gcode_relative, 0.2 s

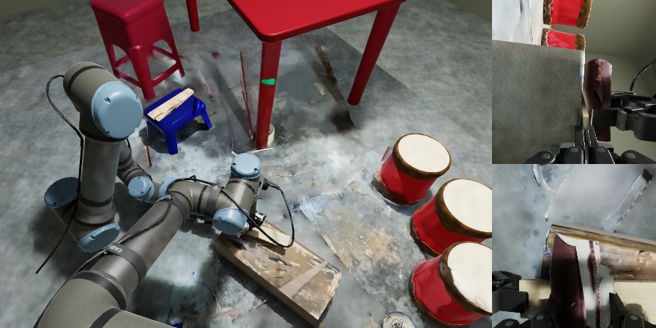R 461 -26 122, -2 -2 -100, 57 -82 0, 51. L 415 27 97, 57 -81 15, 1 20 98, 5. Camera 260 -400 1034, 29 51 -81, 87 -49 0

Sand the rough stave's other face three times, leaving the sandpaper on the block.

T1 G91 G1 X1.4 Y-1.9 Z-1.0 A0.0 B0.0 C0.0 S11.3
T2 G91 G1 X0.0 Y0.0 Z0.0 A0.0 B0.0 C0.0 S0.4
